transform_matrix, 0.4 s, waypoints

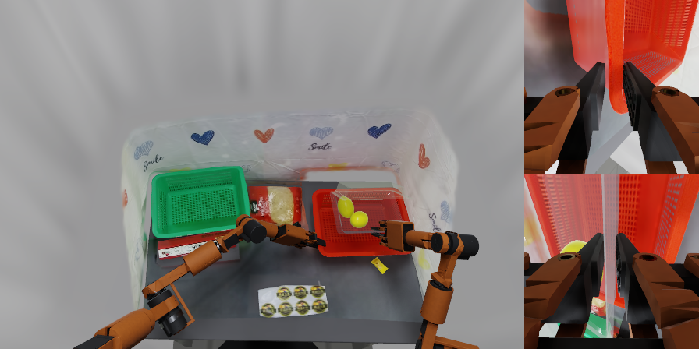R 500 -333 180, 43 17 -89, -90 -4 -44, 10. L 482 -159 100, 3 -79 -62, 3 -62 79, 16. Camera 49 54 1330, 50 -1 -87, 1 -100 2
right matrix: 0.110 -0.896 0.430 0.500 -0.984 -0.037 0.174 -0.333 -0.140 -0.443 -0.886 0.180; gripper: 0.010
left matrix: 0.999 0.030 0.031 0.482 0.043 -0.617 -0.785 -0.159 -0.005 0.786 -0.618 0.100; gripper: 0.016

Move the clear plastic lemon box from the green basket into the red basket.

right matrix: 0.101 -0.918 0.383 0.502 -0.983 -0.034 0.178 -0.334 -0.151 -0.394 -0.907 0.126; gripper: 0.006
left gripper: 0.012
